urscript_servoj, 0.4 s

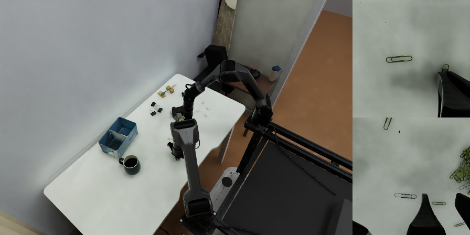R joints 24 132 -74 -2 35 -16, 352 -143 70, 3 -3 -100, 66 -75 4, 43. L joints -41 136 -67 6 24 49, 264 66 14, 0 0 -100, -99 12 0, 5. Camera -98 575 1120, 38 -51 -77, -80 -60 0
servoj([0.4190, 2.3082, -1.2862, -0.0369, 0.6123, -0.2809]) # right
rq_move(146) # right
servoj([-0.7106, 2.3730, -1.1617, 0.1021, 0.4139, 0.8614]) # left
rq_move(241) # left

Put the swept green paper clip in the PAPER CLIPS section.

servoj([0.4344, 2.3155, -1.2928, -0.0375, 0.6119, -0.2507]) # right
rq_move(147) # right
servoj([-0.5199, 2.2982, -1.3360, 0.0608, 0.6581, 1.0273]) # left
rq_move(255) # left
